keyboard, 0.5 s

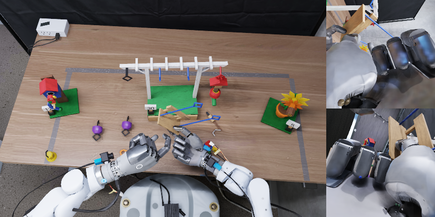R 34 926 377, -57 -70 42, 75 -66 -8, 3, tips -41 -159 229, -38 -168 229, -20 -146 137, 1 -146 132, 19 -154 122. L -10 870 319, 37 28 89, 77 -63 -12, 23, tips -33 153 231, -32 184 232, -8 146 136, 12 148 130, 31 153 121. Camera 1133, 0 90 43, 100 0 0

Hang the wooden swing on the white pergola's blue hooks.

R> d7 f5 w30 k2 q2 l15 x3 L> a52 r6 s5 k11 q7 l7 z2
